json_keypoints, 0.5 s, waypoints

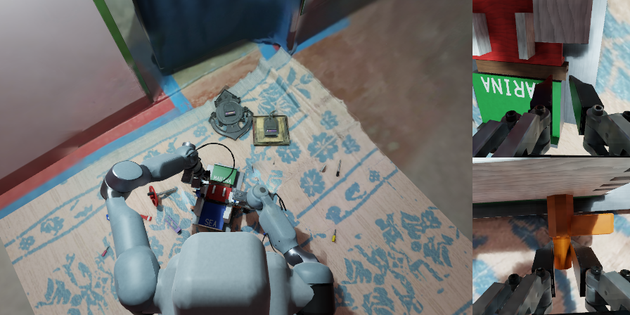R 345 -49 42, 6 20 -98, 97 -24 1, 16. L 471 124 80, -6 -23 -97, 22 94 -24, 16. Camera 48 -24 1555, 35 0 -94, 0 -100 0
{"right": {"points": [338.6, -73.3, 159.4, 327.7, -44.9, 41.9, 362.7, -53.4, 42.2]}, "left": {"points": [478.2, 151.7, 196.8, 474.7, 140.4, 76.1, 466.8, 106.8, 84.7]}}

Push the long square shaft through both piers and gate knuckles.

{"right": {"points": [338.6, -71.1, 160.3, 330.1, -42.8, 42.9, 360.2, -50.1, 43.1]}, "left": {"points": [488.7, 168.5, 179.6, 484.6, 155.5, 59.1, 476.6, 122.2, 68.2]}}
